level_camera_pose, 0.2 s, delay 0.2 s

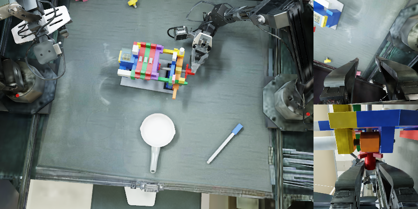R 125 941 338, -40 -3 -92, -1 100 -3, 20. L -278 768 375, 11 99 4, -92 12 -37, 31. Camera 1031, 0 97 23, 100 0 0
R531735335460497408499600497020 L431692344511599504408512463031

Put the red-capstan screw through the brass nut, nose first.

R531735334460497409499600497033
